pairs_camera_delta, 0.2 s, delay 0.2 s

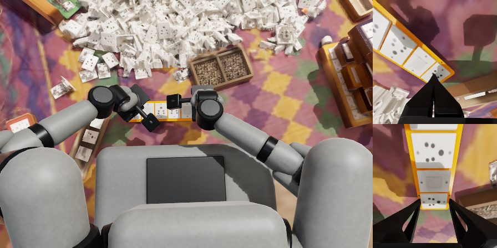R 48 -50 947, -3 20 98, -3 -98 20, 61. L -168 -47 936, -4 21 98, -72 68 -17, 0. Camera 939, 3 -21 -98

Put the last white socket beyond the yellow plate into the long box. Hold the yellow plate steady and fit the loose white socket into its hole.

R: position x=-4 y=-3 z=-8 rotation rx=+0.2 ry=-0.6 rz=-0.1 grip=-27 | L: position x=+0 y=+3 z=+1 rotation rx=-0.1 ry=+0.4 rz=-0.2
